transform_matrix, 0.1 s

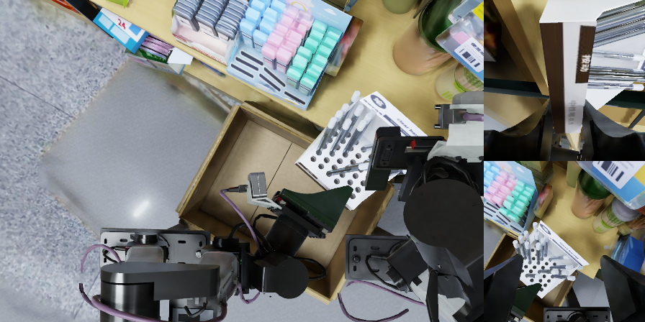R 194 -172 314, 84 0 -54, 1 -100 2, 87. L 120 -106 75, 82 -53 -21, 12 -19 97, 29. Camera 144 -12 872, 3 9 -100, 2 -100 -9
right matrix: 0.544 0.011 0.839 0.194 0.026 -1.000 -0.004 -0.172 0.839 0.024 -0.544 0.314; gripper: 0.087
left matrix: 0.554 0.120 0.824 0.120 0.827 -0.195 -0.527 -0.106 0.097 0.973 -0.207 0.075; gripper: 0.029

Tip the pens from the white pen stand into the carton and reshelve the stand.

right matrix: 0.544 0.011 0.839 0.194 0.026 -1.000 -0.004 -0.172 0.839 0.024 -0.544 0.315
left matrix: 0.512 0.025 0.859 0.106 0.821 -0.308 -0.481 -0.079 0.252 0.951 -0.178 0.059; gripper: 0.023
